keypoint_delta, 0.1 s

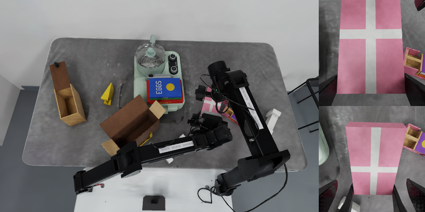R 258 722 330, 12 97 19, 96 -7 -26, 85. L 256 799 292, 27 53 81, 96 -7 -28, 75. Camera 941, 4 92 39, 100 -4 0

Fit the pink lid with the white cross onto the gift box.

R501499502500502502508498498 L500499500461502512541497489
